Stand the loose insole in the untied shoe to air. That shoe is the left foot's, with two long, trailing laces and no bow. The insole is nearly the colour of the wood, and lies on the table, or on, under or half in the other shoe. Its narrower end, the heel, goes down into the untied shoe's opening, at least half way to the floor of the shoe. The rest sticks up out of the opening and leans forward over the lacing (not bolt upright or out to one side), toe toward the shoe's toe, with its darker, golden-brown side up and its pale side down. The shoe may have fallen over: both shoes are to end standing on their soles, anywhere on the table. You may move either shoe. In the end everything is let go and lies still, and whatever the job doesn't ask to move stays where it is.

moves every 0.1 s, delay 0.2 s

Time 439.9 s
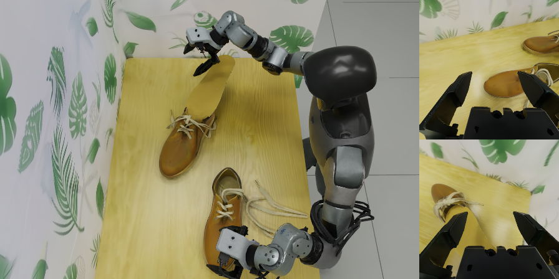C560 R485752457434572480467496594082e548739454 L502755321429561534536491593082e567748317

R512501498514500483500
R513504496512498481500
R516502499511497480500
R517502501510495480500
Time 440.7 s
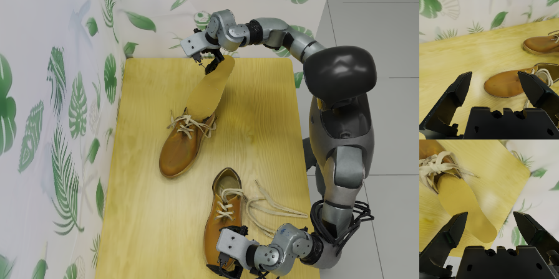C560 R493750458467594506453478586082e545717459 L502755321429561534536491593082e567748317

R514504498498482486500
R513504498497482488500
R510504497495480490500
R508503497495480492500
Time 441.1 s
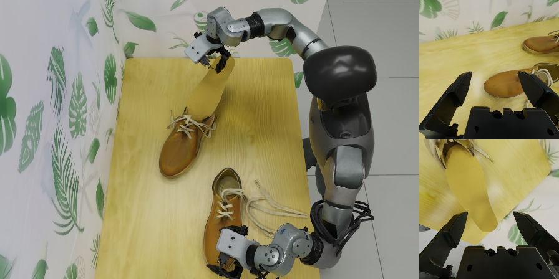C560 R500752458485599503433488574082e547711460 L502755321429561534536491593082e567748317

R505504497494479494500
R504503497494479496500
R502504497495485498500
R501505498496492500500
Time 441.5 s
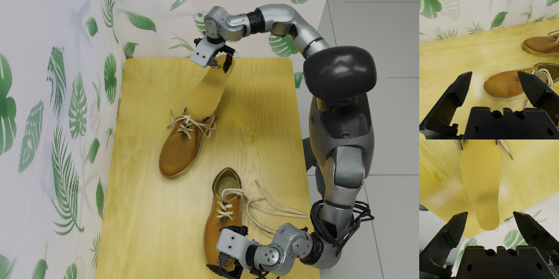C560 R504754457497600497416499555082e549709461 L502755321429561534536491593082e567748317

R500506498497496501500
R499504498497497501500e503494501
R499503497497497502500e502493500
R500504498497498501500
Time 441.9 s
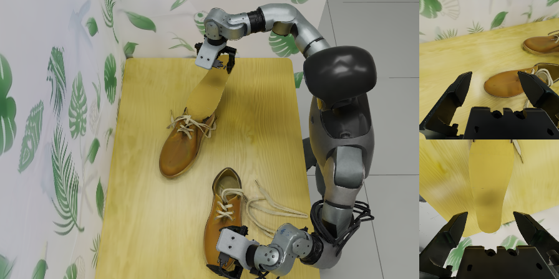C560 R505757457500600494411503545082e550710462 L502755321429561534536491593082e567748317

R500504499
R498499499
R497497500
R497497500
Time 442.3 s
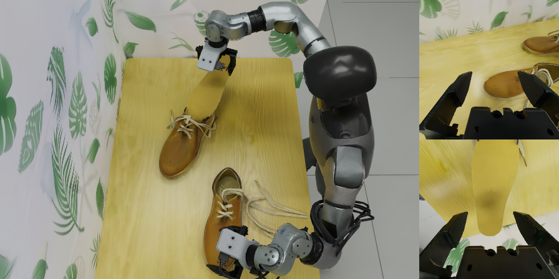C560 R506759457501600492409504541082e551708463 L502755321429561534536491593082e567748317

R497497499
R497497499
R497498500
R497498500
R498499500
hold
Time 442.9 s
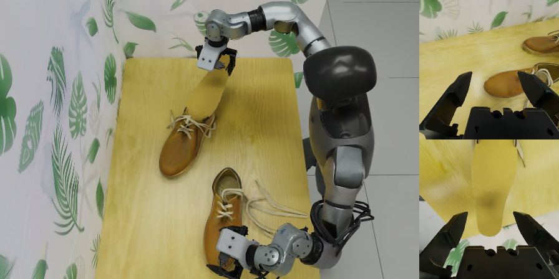C560 R506759457500600491409503542082e551708463 L502755321429561534536491593082e567748317

hold
hold
R500503500501499501500
R501506500
R501506499501499502500
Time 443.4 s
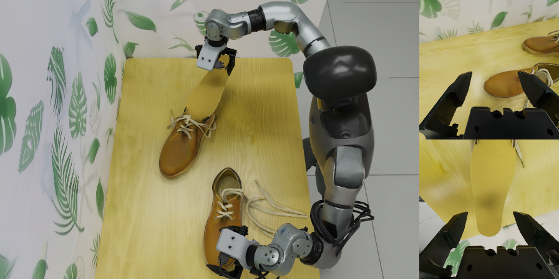C560 R505759457499600491409503542082e551708463 L502755321429561534536491593082e567748317

R501506500501499502500
R501507501502499502500
R501506501
R501506501501500502500
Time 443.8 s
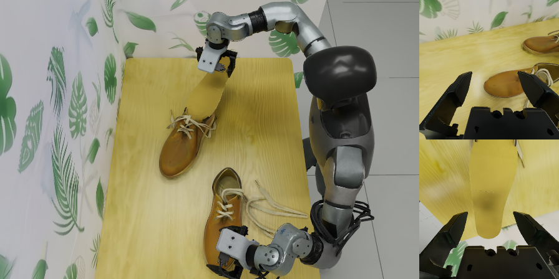C560 R505761456497600492409501541082e551709463 L502755321429561534536491593082e567748317

R501507501501500503500e504496501
R502506500e503495501
R502508500
R502510500
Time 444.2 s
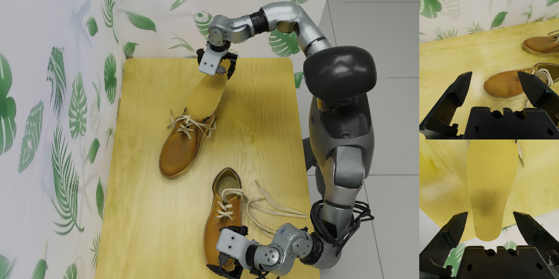C560 R505763457494600494409497541082e552709464 L502755321429561534536491593082e567748317

R500507500
R501508500
R501508500
R501508500
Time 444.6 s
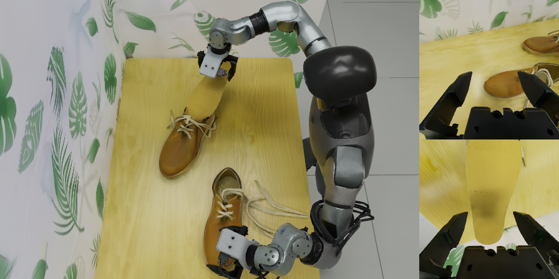C560 R506765456494600494409497540082e552709464 L502755321429561534536491593082e567748317

R500508500
R500509500
R500508501
R501505501
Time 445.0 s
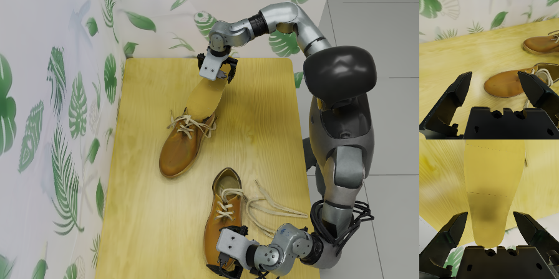C560 R505768456494600494409497540082e552710463 L503755321429561534536491593082e567748317

R501503501
R501502501
R501502501
R501502501
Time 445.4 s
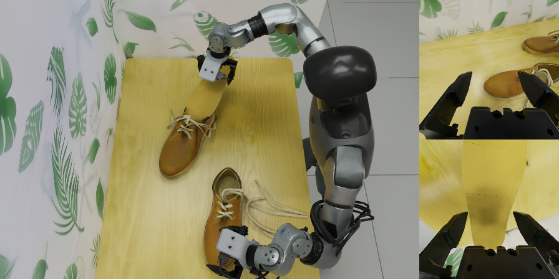C560 R505769456494600494409497540082e551710463 L503755321429561534536491593082e567748317

R502501500
R501501500501500500460
R501500500501500500460
R500500501501500500460
R500500501500500500460
R500499501500500500460
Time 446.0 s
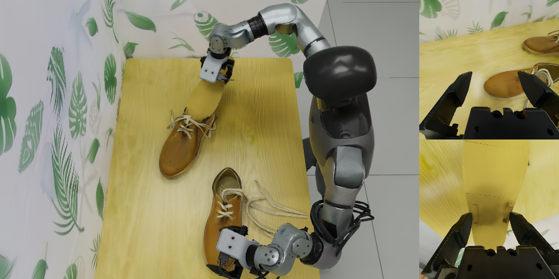C560 R506770456494600494408497540061e551710463 L503755321429561534536491593082e567748317

R500499500500500500460
hold
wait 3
R505493512
R510487524
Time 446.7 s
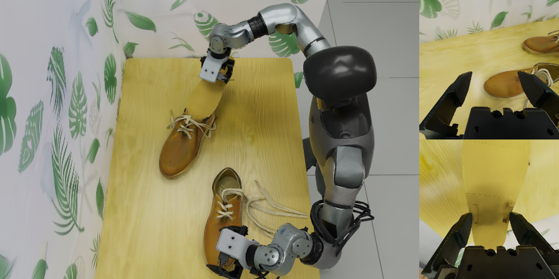C560 R506770456494600494409497540061e552710464 L503755321429561534536491593082e567748317

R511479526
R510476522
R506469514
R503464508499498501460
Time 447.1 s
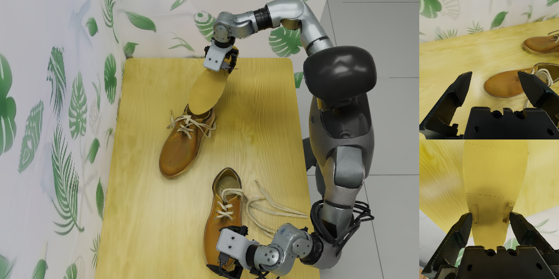C560 R509764464494600495409497541058e556707465 L503755321429561534536491593082e567748317

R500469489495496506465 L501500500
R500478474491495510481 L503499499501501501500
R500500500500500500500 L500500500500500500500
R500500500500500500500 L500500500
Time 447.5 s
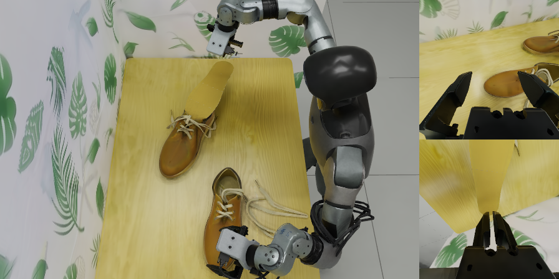C560 R510753465490599492408494540002e560704466 L503755321429562534536490593082e567748317

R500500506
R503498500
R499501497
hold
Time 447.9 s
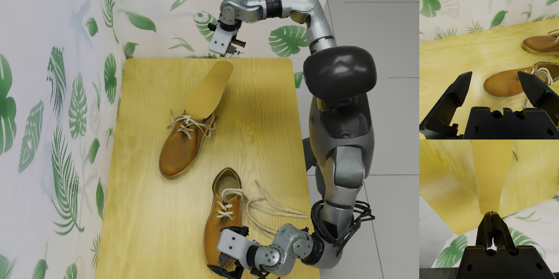C560 R511752465489599492408493540000e562703467 L503756321429562534536490593082e567748317

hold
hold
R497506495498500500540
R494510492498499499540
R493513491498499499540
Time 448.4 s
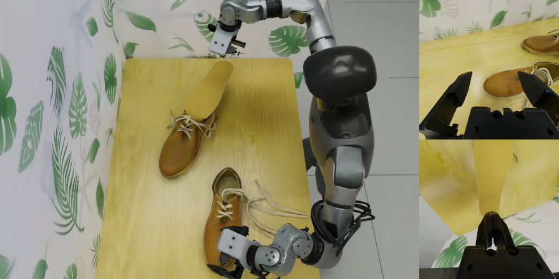C560 R510752464489599491408493539005e561703467 L503756321429562534536490593082e567748317

R493514492498500499540
R496510496499501499538
R497510496499501499524
R497510496499501499508
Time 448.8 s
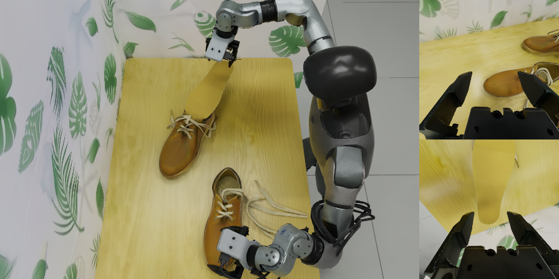C560 R508756461489599488408495538066e559705466 L503755321429561534536490593082e567748317

R497510495
R498506498
R499506499
R499507499
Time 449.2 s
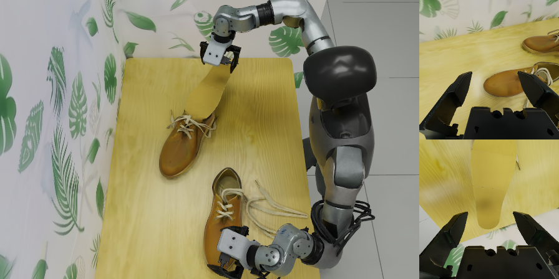C560 R507759459490599487408496538081e557706465 L503755321429561534536490593082e567748317

R499509498
R498509498499500499500
R499507498
R499504499
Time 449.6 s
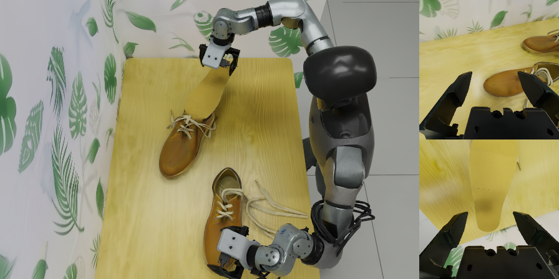C560 R506761458490599486408496538081e556707465 L503756321429561534536490593082e567748317

hold
hold
hold
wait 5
R500503500
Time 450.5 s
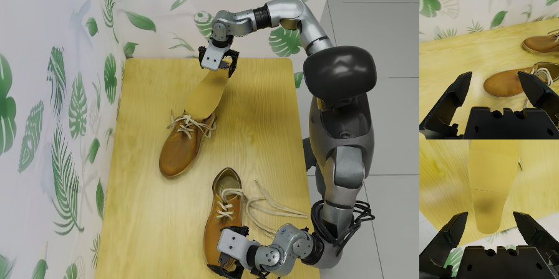C560 R506763458491599486408497538081e555708465 L503756321429561534536490593082e567748317

R500506499
R500505499499500499500
R499505499
R499506499498500499500
R500505499
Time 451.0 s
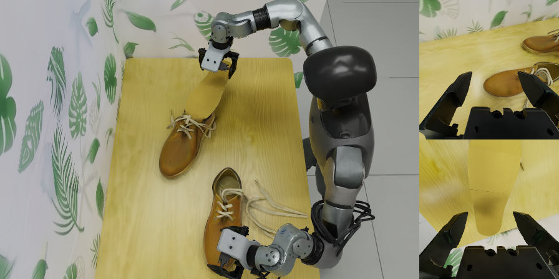C560 R506765458491599485408498538081e555709465 L503756321429561534536490593082e567748317

R499505499
R499506499
R499506499
R499506499
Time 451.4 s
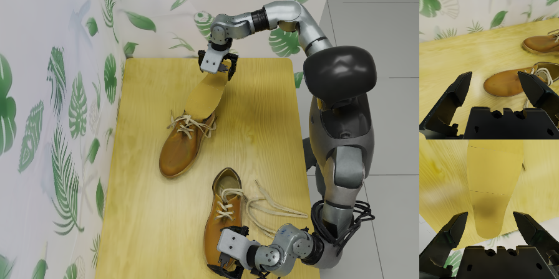C560 R506766457492598484408499538081e554709465 L503756321429561534536490593082e567748317

R499506499
R499505499
R499505499
R499506499
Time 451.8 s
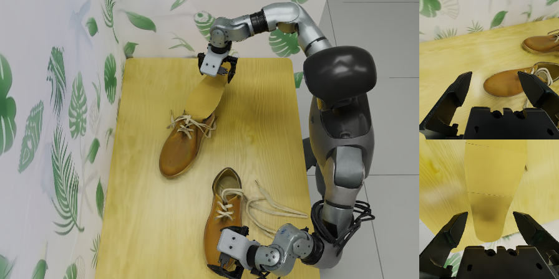C560 R505769457492598484408499538081e553711465 L503756321429561534536490593082e567748317

R500506500
R500506500
R499506499
R499505499
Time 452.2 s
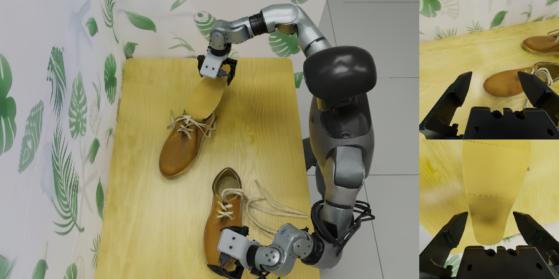C560 R505771457492598484408499538081e553712464 L503756321429561534536490593082e567748317

R499503500
hold
hold
hold
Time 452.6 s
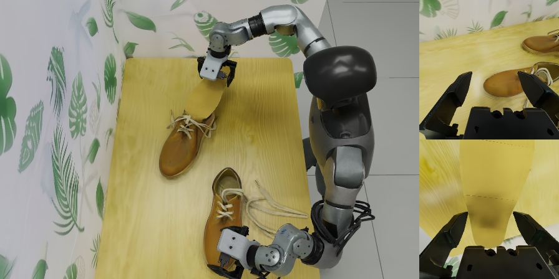C560 R505773456492598484408499538081e552712464 L503756321429561534536490593082e567748317

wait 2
R500500500499500500460
R500500500499500500460
R500500500499500500460
R500499499500500500460
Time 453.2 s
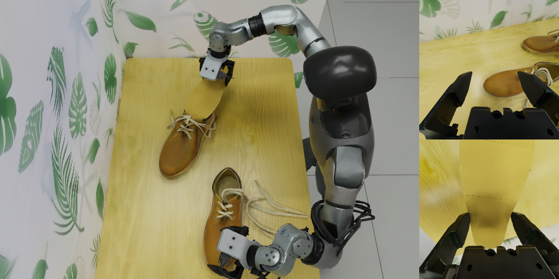C560 R505773456492598484408499538068e552712464 L503756321429561534536490593082e567748317

R500499499500500500460
R500499500500500500460
hold
hold
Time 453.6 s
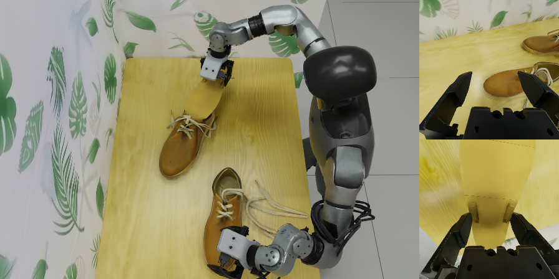C560 R505773456492598483408499539062e552713464 L503756321429561534536490593082e567748317

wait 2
R501498503
R502498505
R503498507
R503499506
R503499507
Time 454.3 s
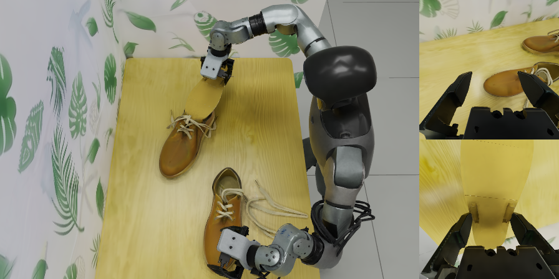C560 R505772457492598483408499538062e553712465 L503756321429561534536490593082e567748317

R504498507
R504497508
R504498507
R503498507
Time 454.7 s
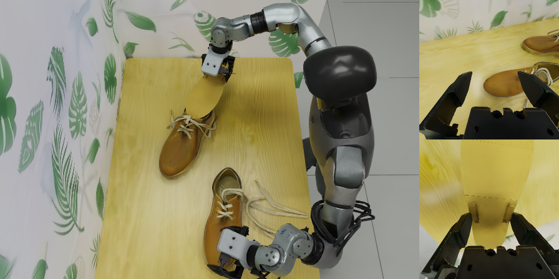C560 R506771459492598483408499538062e554712465 L503756321429561534536490593082e567748317

R504497507
R504496507
R503497506
R503496505
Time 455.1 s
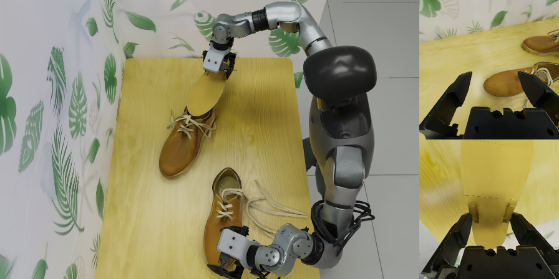C560 R507770461492598482408499538062e555711465 L503756321429561534536490593082e567748317

R502494506
R502493506
R501494504
R500496503
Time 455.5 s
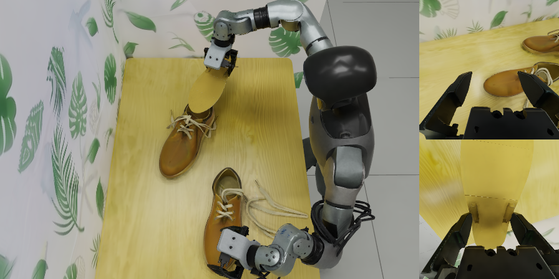C560 R508768463492598482408500538062e556710466 L503756321429561534536490593082e567748317

R500498502
hold
hold
hold
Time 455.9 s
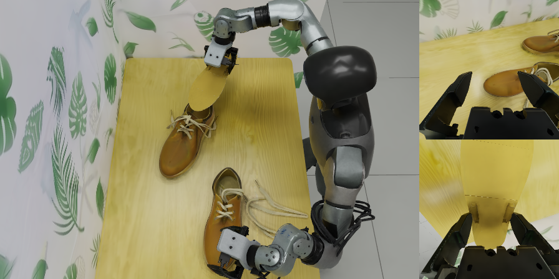C560 R508767463492598482408500538062e556709466 L503756321429561534536490593082e567748317

R500490489497497500490 L501500500501501500500
R500481477493495501490 L502500499
R501476469490493501490 L502499499501501501500
R502480463490494500490 L503499499502502501500
R502483460491494500490 L504499500
R502484459491495500490 L504499500
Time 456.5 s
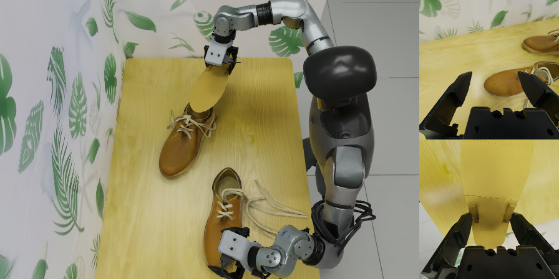C560 R508761457492597475406501533062e557708466 L504755321429561535537490593082e568748317

R502490473494497500490 L502499500
R502492472494498500490 L502499501501502501500
R502492465494497500490 L503499500
R501489457493497500490 L504499500502502501500
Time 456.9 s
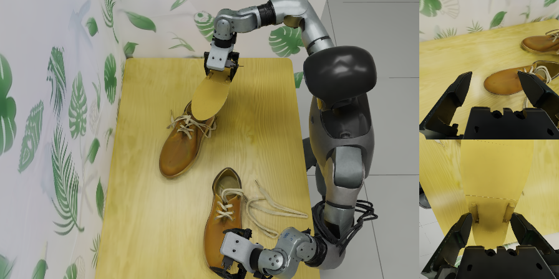C560 R508756446493594467404502528062e557706466 L505755320429560536537489592082e569748317

R501493470495497500490 L503499501
R502495471495498500490 L503499501
R501494466495498500490 L503500500
R502492457494498500490 L504500500501502500500
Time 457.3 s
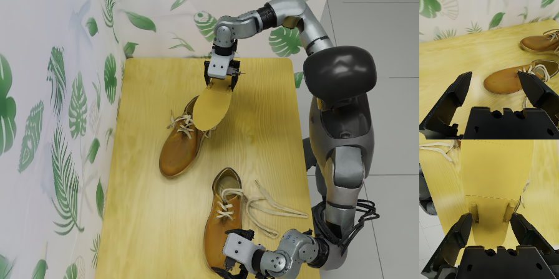C560 R508753434494592461403504524062e554706464 L506755320429559537539489592082e570748316

R502495471495499500490 L503499501
R502496472495499500490 L503499501
R501495466495498501490 L503499500502501501500
R502494459494498500490 L504499500e508497497
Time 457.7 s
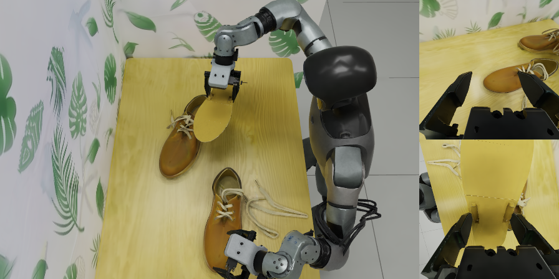C560 R509751423494589455403504522062e551706462 L507755320429559539540488591082e571748316

R502496472496499500490 L503499500e507496497
R501496472496499500490 L503499500
R501496466496499501490 L502497500501501501500
R502495457494498501490 L503498499
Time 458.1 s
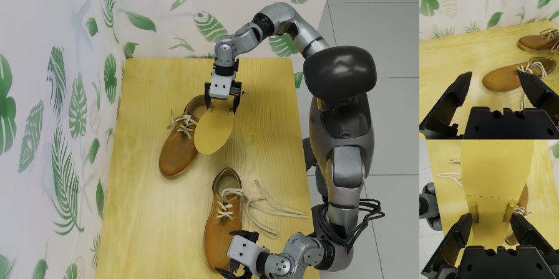C560 R509749412495587451402505519062e547706460 L508755319429558540540487591082e573748316

R502496473496499500490 L502499499
R502496473496499500490 L503499499501502501500
R500496467496500501490 L504498499
R501496458494499501490 L504498499
